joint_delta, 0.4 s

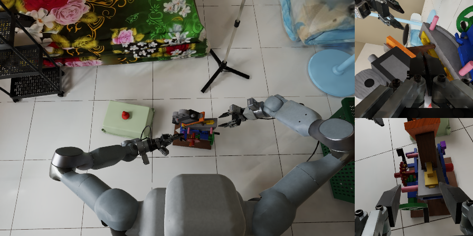R joints 46 42 -124 85 77 13 -48, 443 -178 327, -3 72 -70, 98 -12 -16, 51. L joints 8 -37 88 -88 35 -15 -49, 381 22 291, 34 -94 -6, -21 -2 -98, 3. Camera 59 51 1515, 32 0 -95, 0 -100 0

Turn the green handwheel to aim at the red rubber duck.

R211516580211640705316499 L428502544546595490635497
